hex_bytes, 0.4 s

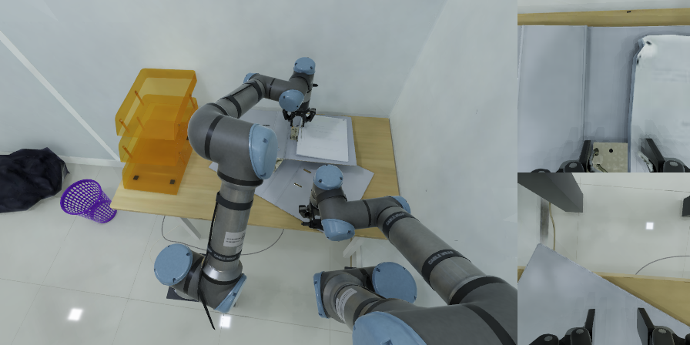R 145 944 357, 1 100 0, -100 1 6, 41. L 107 925 799, -3 100 2, 99 3 -14, 51. Camera 1004, -6 86 51, 100 7 0

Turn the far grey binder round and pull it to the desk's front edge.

7CD80B74480080D6F70057BD8056EA8A289F81DE12
